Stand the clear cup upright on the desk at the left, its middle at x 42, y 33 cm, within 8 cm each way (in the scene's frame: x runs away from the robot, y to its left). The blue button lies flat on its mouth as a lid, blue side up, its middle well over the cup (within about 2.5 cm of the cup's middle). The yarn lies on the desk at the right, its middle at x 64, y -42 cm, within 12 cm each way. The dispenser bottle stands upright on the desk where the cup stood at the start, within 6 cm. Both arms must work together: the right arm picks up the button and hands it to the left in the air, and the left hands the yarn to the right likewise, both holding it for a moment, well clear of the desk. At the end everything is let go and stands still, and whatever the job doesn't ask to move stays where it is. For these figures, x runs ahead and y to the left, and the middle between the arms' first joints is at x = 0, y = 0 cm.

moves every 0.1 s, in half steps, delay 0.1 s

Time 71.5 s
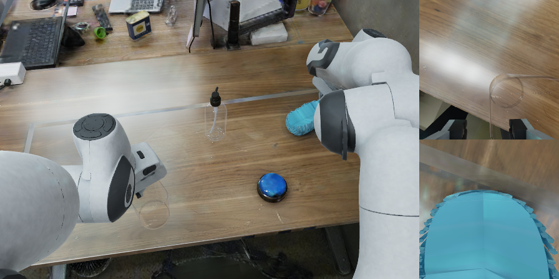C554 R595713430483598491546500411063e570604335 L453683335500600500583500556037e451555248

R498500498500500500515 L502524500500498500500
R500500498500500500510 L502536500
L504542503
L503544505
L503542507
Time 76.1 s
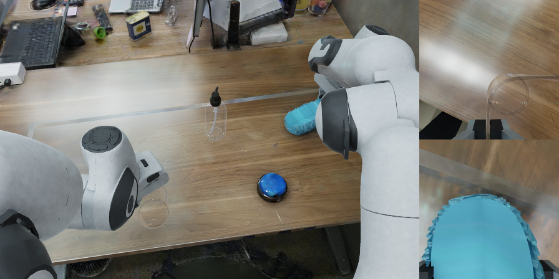C554 R596707431483598493546502411077e571601334 L452691335500600500580500560003e448556257

R501404482494490501500 L407450500500484500500
R490418474492486501500 L399464497500484500500
R472450455488478500500 L399476497498484500500
R458476441488472500500 L401482497498484498500
R448494431486466500500 L401482499498484500500
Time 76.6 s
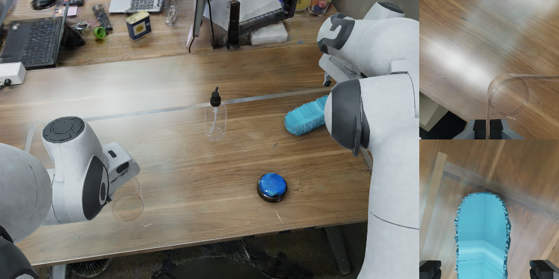C554 R595693429482598490552501415077e570593330 L436687336500600501573500568003e447555253

R458500445488474500500 L429484499498490500500
R458498445490474500500 L429488501498490500500
R456496443490472502500 L424490505498490500500
R453494434488466502500 L412490505498488500500
R442492426488462502500 L406494506498486500500
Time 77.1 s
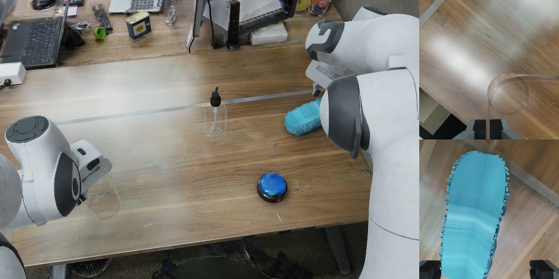C554 R586694419483597481568498427077e566587326 L420686336499600501565499576003e443555254

R435490421488460502500 L406498506496488497500
R442490428490464502500 L424500505496490497500
R442490426488462502500 L445508506496494497500
R443490425488462502500 L463516504
R451492434490466502500 L477516505
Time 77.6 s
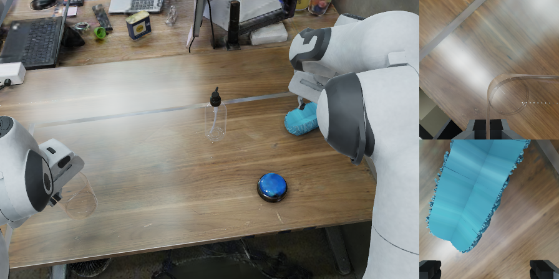C554 R575693408486595473582496443077e563582321 L407687336500600501558499581003e439556258

R448492431490464502500 L483520506
R446492429490462502500 L487522506
R453492436490464500500 L489520504
R449496434490462502500 L489510504
R448500431488460502500 L489502504
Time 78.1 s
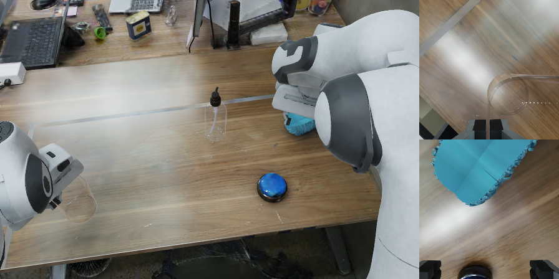C554 R565694396491593465593496464077e560577316 L406692336501600500558500582003e436558262

R456500441490466500500 L491498503
R456508441490464500500 L492498501
R454516440490460500500 L492498501
R463514452492466501500 L492498501
R461524452492464501500 L492498501
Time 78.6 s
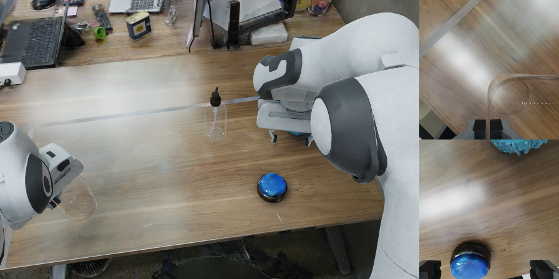C554 R554697383498590457599497489077e557574312 L405692337501600500558500582003e435558263

R462526456492462501500 L494500499
R467526463494466501500 L496500499
R471526467496470499500
R475524476496474499500
R481522481498476500500
